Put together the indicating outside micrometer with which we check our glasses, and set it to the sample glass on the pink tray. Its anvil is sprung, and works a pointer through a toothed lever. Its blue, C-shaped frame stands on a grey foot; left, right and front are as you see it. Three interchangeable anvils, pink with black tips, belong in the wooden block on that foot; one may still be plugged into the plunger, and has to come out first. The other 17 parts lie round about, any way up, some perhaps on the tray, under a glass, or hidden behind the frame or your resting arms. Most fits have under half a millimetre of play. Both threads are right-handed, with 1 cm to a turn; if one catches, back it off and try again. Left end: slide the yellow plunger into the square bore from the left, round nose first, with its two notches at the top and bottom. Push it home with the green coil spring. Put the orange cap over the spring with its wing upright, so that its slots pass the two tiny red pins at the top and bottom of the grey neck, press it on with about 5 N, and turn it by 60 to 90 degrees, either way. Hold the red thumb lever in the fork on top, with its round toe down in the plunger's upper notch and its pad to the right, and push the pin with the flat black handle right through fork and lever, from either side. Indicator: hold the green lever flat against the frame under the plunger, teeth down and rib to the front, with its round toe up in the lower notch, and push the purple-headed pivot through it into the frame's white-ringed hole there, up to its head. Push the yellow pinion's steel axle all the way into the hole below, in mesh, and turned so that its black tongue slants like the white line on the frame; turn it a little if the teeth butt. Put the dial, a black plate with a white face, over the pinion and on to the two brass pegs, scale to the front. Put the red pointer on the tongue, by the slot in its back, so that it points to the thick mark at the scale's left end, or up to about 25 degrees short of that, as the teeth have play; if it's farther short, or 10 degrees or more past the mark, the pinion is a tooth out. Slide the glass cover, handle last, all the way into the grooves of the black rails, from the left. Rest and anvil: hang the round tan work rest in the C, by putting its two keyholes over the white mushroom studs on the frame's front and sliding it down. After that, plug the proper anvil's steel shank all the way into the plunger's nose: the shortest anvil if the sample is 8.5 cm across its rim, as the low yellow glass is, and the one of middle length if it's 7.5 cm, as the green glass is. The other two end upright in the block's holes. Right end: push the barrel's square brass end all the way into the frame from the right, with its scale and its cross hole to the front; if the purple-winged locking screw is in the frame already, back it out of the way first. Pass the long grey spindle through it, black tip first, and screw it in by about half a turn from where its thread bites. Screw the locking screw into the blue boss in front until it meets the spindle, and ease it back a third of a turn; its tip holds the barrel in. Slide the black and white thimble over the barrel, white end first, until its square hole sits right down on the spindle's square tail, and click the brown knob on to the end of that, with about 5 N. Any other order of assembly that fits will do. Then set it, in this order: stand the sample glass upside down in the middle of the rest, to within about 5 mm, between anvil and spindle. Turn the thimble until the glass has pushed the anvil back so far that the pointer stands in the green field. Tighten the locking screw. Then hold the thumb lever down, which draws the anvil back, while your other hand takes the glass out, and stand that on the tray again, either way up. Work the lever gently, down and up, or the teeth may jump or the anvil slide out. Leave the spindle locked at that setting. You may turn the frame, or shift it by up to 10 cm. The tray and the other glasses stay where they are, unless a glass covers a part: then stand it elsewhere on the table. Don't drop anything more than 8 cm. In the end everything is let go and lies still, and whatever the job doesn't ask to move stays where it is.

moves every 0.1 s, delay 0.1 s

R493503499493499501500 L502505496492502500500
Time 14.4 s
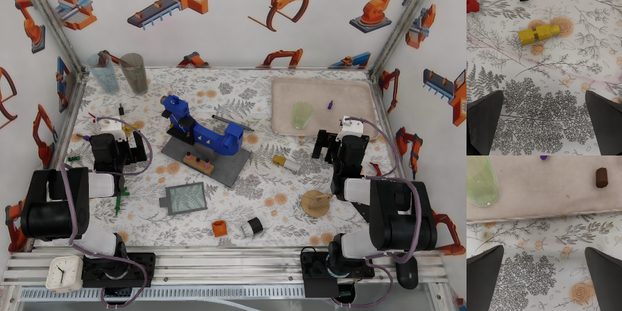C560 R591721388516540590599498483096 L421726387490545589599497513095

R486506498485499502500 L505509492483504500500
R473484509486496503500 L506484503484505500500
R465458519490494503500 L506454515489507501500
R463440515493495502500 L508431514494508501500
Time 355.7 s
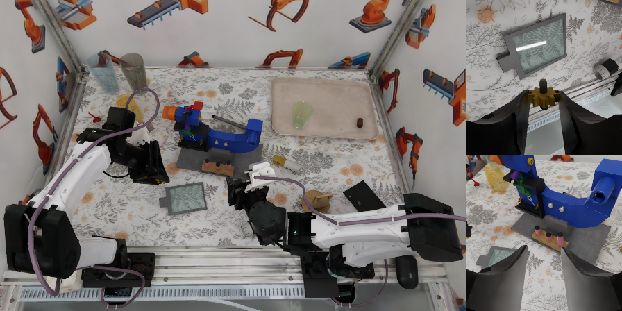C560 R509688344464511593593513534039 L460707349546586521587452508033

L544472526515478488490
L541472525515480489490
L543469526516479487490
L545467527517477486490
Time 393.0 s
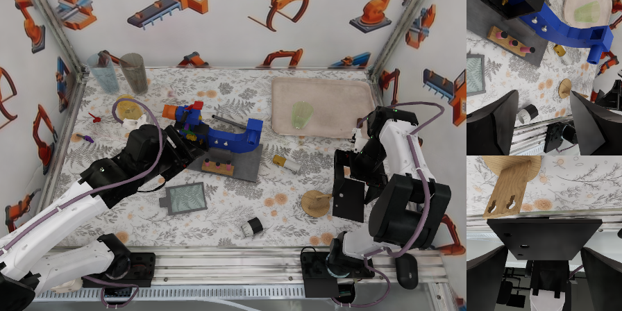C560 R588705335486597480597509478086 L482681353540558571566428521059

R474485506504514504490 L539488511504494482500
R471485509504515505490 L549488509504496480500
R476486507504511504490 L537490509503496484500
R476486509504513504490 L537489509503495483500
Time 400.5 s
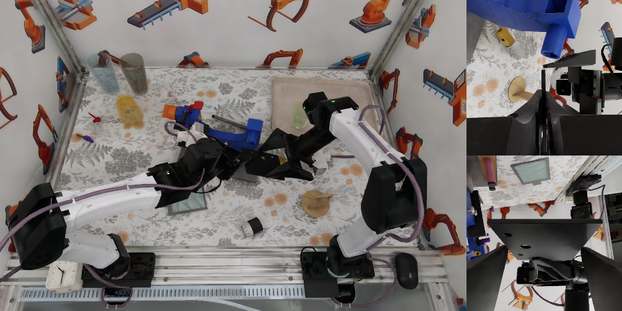C560 R529691352434572478513482402086 L516686357556542572541411520004

R502502500 L499502499
R501502499 L499502499
R501502499 L499502499
R501502499 L499502499
R501502499 L499502499
R501502499 L499502500
R501502499 L499502500
R501502499 L499502500
R501502499 L499502500
R501502499 L499502500
R501502500 L499502500
R501502499 L499502500
R501502500 L499502500
R501502500 L499502500
hold
R500501500 L499502500
R500501500499501500490
R500500500500501500514
R501500500500501500511
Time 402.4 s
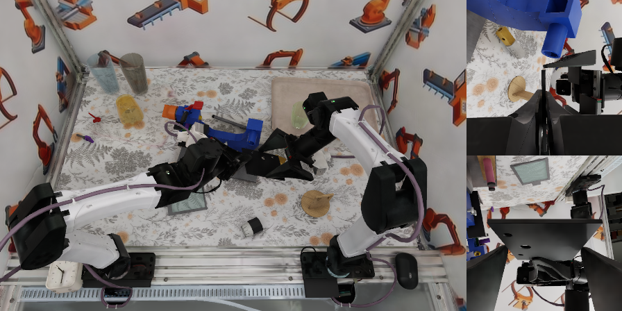C560 R529691352434572478513482403086 L516686356556542572541411521004

R500500500500500500510
R499498500 L501497501
R498497499 L503494502503500497497
R498497499 L503493502503501497497
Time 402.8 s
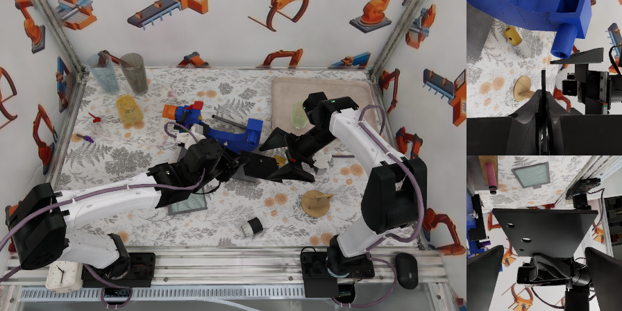C560 R530692352436574478513482402095 L515688356554546571544413523004

R498497499 L503494502503500497497
R498497499 L503494502502500497497
R498497499 L503494501502501497497
R498497499 L501497501
R498498499
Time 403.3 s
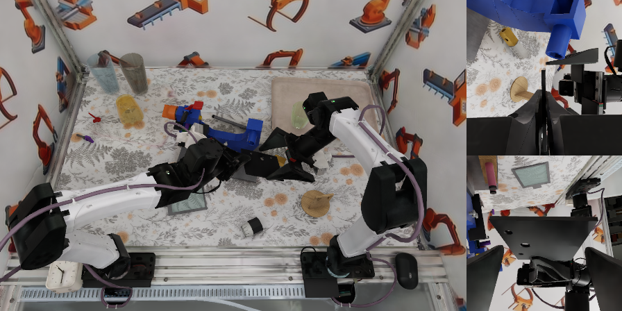C560 R529692352436573478513482402095 L516686357555543572542412521004

R498498500
R499499500 L500501498
hold
hold
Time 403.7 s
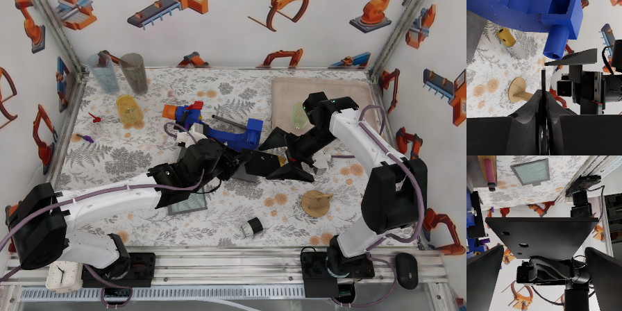C560 R529691352435572478513482402095 L516686357555542572541411521004

hold
R502500499 L487507495496501505497
R503498498499499500500 L474514490492502509497
R504497496 L462520486489503513497
R508494496498499499500 L455523480487504514497
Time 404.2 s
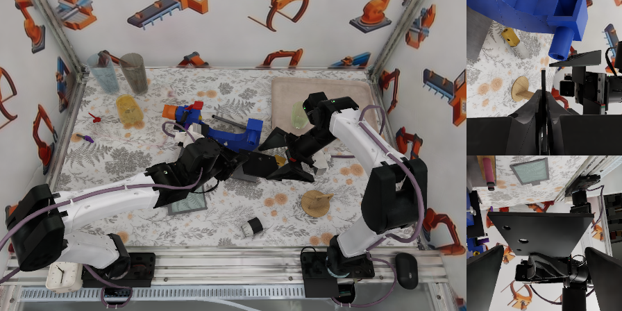C560 R529691352435572477514482403095 L513687357554545571543413523004

R511490498498499499500 L454526474485505515497
R513487499498499499500 L454530470483505516497
R510487501 L466526474486505514497
R512492503502497497500 L465525472485504512497
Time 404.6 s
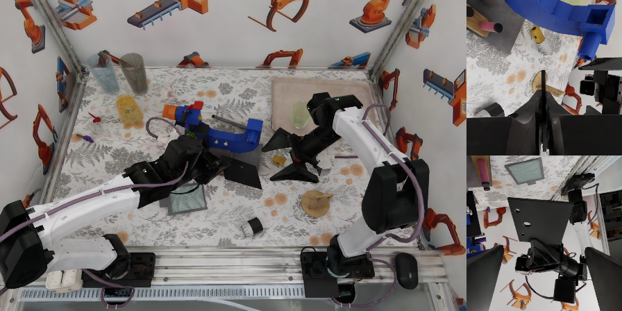C560 R532689350435572475515480403095 L500691352550558564552421532004

R516496504505494494500 L462523470483503511497
R521497506508493492500 L454522467481502510497
R519501506507494491500 L463518471485502509497
R523504505508491489500 L462518469481503509497
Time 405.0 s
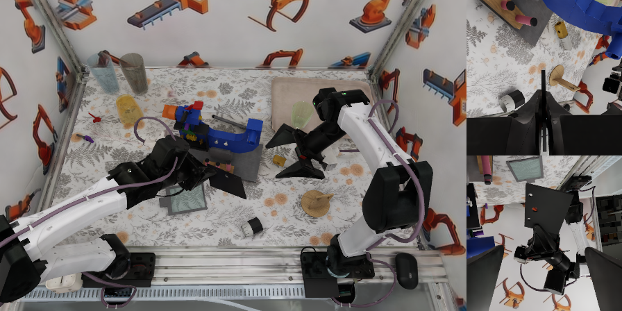C560 R535686351437574477518486403095 L491694348547567558555427540004

R526504505511489486500 L460519467478504509497
R524504506510490488500 L465515472480504508497
R527505505511489486500 L467508475479504507497
R530505505512487485500 L468502479477504506497
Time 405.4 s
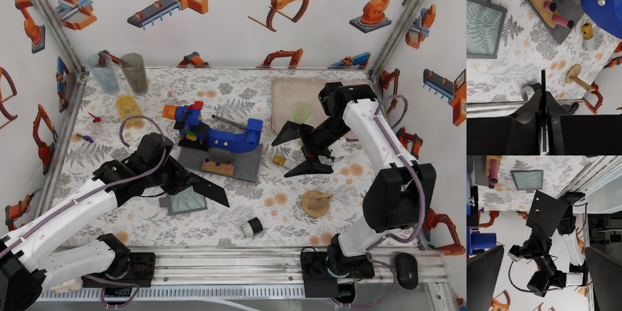C560 R540686352445581480527495404095 L480699344542579546560439552004

R535503506515485483500 L466497488473501506497
R537503507517484482500 L467497492471500506497
R538503506518484481500 L474497492469501503497
R538501506519484481500 L477494493468502499497
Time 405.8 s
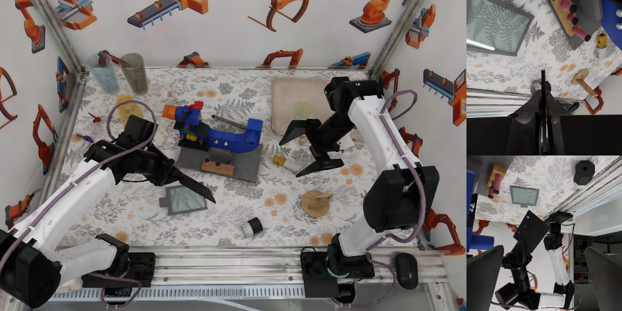C560 R546686353455588485538503408095 L470698348536587533558451565004

R539498507520484481500 L480491497469500494497
R540496509521484481500 L481489501470499489497
R540497510521483481500 L483490504471497486497
R540497512522483481500 L485491506470495484497
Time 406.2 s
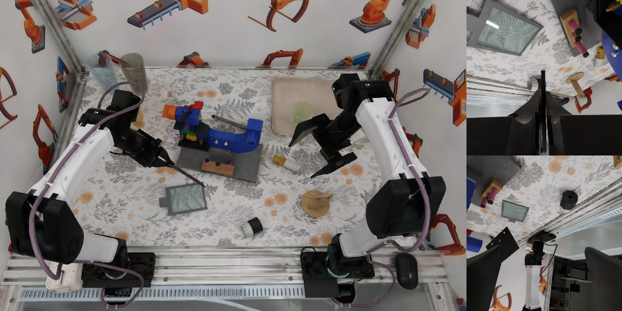C560 R555686352468594493553512416095 L462698358538591516551464578004

R539497515522484481500 L490494509471494483497
R538497517523485481500 L494496512472492482497
R532499517518488484500 L500495503477494484497
R529501516516490485500 L505498504480494485497
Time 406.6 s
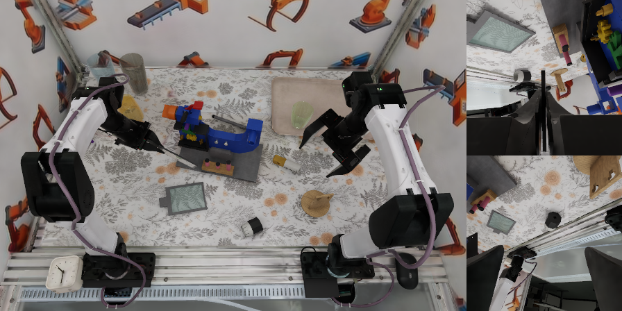C560 R563684352479598506567519428095 L456700369549587504539474588004

R529502516515491485500 L508501508481494485497
R530502516516491485500 L508505517481492485497
R526501516514493487500 L507503511482493487497
R525500517514493487500 L509507510482492487497
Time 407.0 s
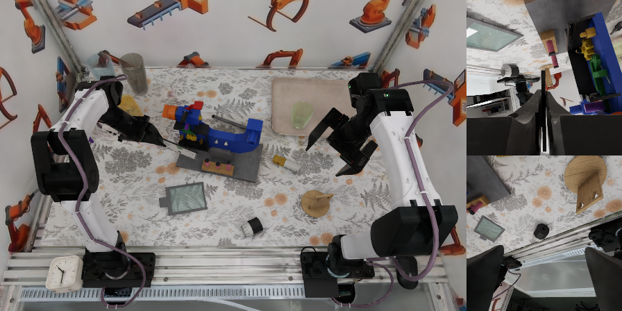C560 R568684351485598514575520438095 L456705376557582499533479592004

R526500517514493487500 L511511513483492487497
R528500517515492486500 L512518519482491486497
R526498517514494487500 L510515515484492488497
R529497518517492485500 L507514508484493490497
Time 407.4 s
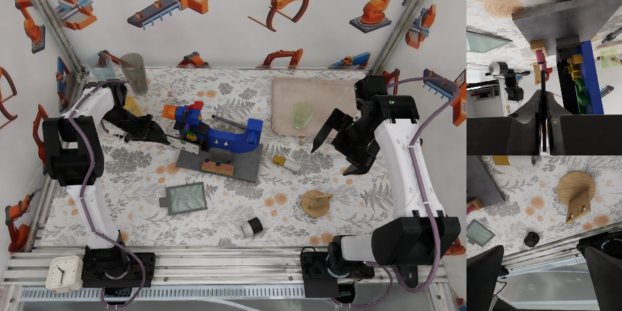C560 R572685352490597521582521446095 L457713383563577494526486595004

R533496520520490484500 L505512502484495492497
R537496520522487482500 L504506499485496494497
R538492521524486481500 L504501496487497494497
R538491523525484480500 L504494494489497495497
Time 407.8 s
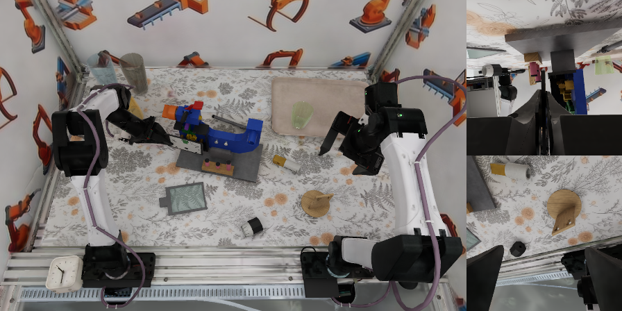C560 R578685351494594533589520459095 L458719386566575491524491597004

R538490523525484480500 L504491494490497495497
R538489524525484480500 L504491493489497495497
R535488525525484481500 L504491493489497495497
R526487525521487485500 L504493491489497495497
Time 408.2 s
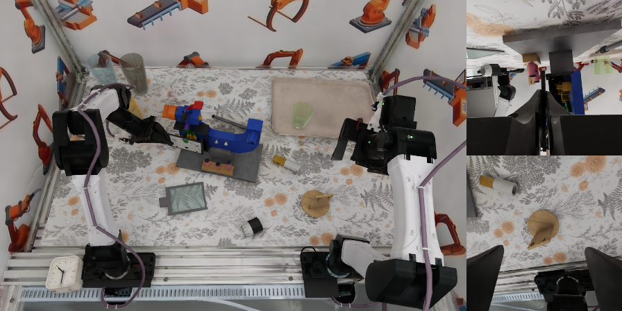C560 R587685351500587549596513475095 L458719386566574491523491597004

R523488523518490487500 L503493490490498496497
R521489521516493489500 L503493491492498497497
R522491517514496490500 L502495491493499498497
R521489516513497491500 L501497491494500499497
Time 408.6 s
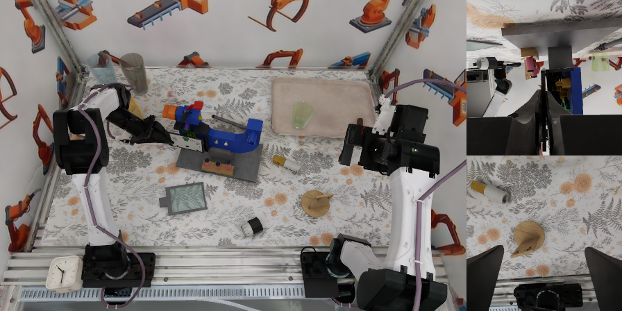C560 R591685352501582558599508486095 L459718386569571489521495598004

R520488516513498491500 L500499492496501500497
R519489516513498492500 L499501495
R519490515512499492500 L499502497
R518489515512499492500 L499502498
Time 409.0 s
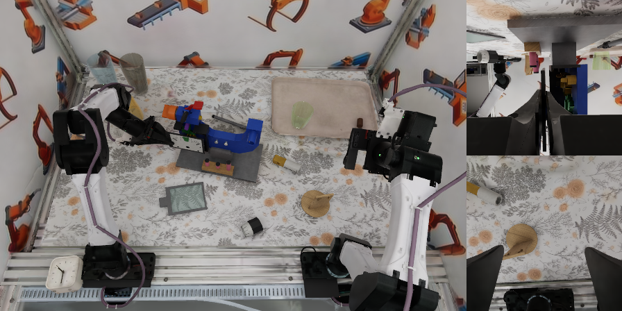C560 R595686351502578562599505489095 L459717384570570486520499598004

R516488517511499493500 L499502499
R513488517510500494500 L499502499
R512488517509501494500 L499502499
R512489516508501494500 L499502499
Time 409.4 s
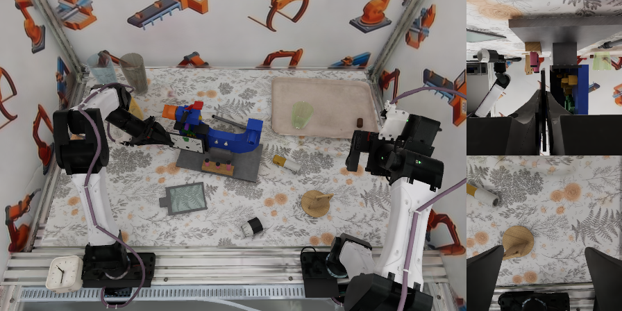C560 R596686351502577564600504491095 L459717384570570486520499598004

R512489516508501494500 L499502499
R511490514507502495500 L499502499
R510491512506502496500 L499502499
R508494509504502497500 L499502500
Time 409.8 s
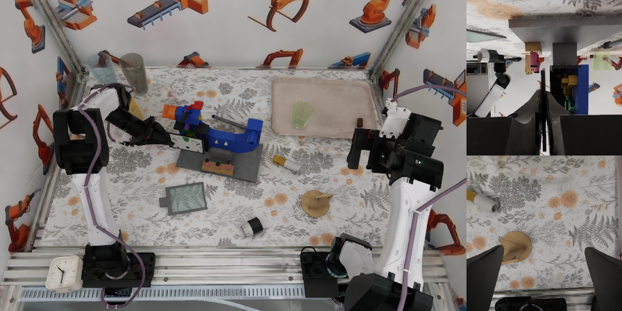C560 R597684354504574567600502492095 L459717384570570486520499598004

R506496505502502497500
R504498503
R503500501
hold
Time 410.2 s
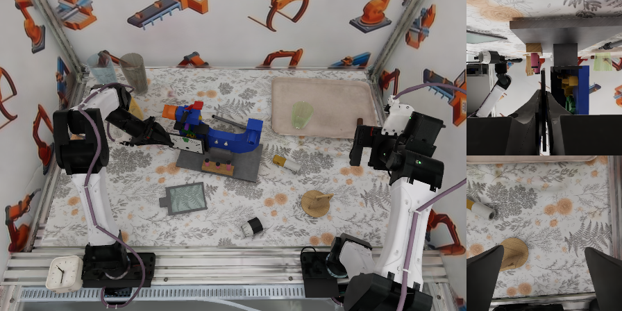C560 R598683356506571570600500491095 L459717384569571486521499598004

hold
hold
hold
hold
